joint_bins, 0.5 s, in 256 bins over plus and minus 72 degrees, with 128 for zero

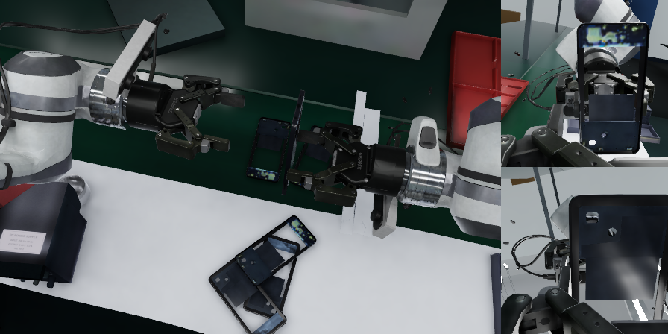R joints 5 2 -1 -142 91 92 -134, 429 -14 319, -1 100 -2, -98 -1 18, 77. L joints -20 -1 25 -140 -85 86 -52, 442 77 358, 0 -100 1, -98 0 18, 88. Camera 75 -27 947, 45 10 -89, 22 -97 0

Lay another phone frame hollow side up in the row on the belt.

127 128 128 128 128 128 128 106 128 128 128 128 128 128 128 255
